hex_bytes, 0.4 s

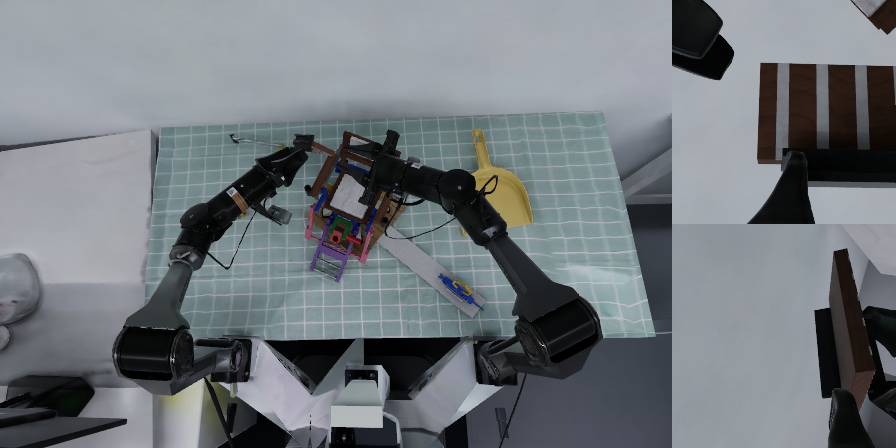R -24 738 364, -83 30 47, -40 26 -88, 31. L -134 760 385, 73 12 67, -53 71 46, 63. Camera 1062, -6 95 30, 100 6 0

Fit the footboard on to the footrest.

7F27EB90B7C87E57A2AF47FF80F8007EE7F5802C68
